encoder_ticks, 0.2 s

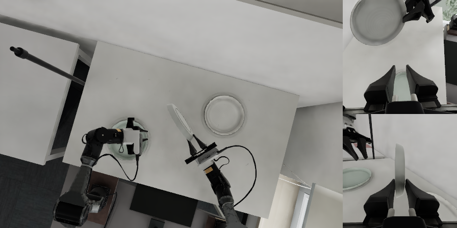R joints 25 104 -38 -27 -56 2, 370 -36 150, 67 72 -17, 74 -65 18, 22. L joints 2 94 -62 -50 62 97, 330 160 153, 18 -63 -75, -96 -29 1, 25. Camera 400 64 1264, 4 1 -100, 27 -96 0
2334,3234,1620,1736,1410,2073,22,2066,3117,1340,1484,2758,3157,25

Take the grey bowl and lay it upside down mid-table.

2385,3231,1646,1837,1398,1825,0,2026,3006,1472,1687,2657,3110,26
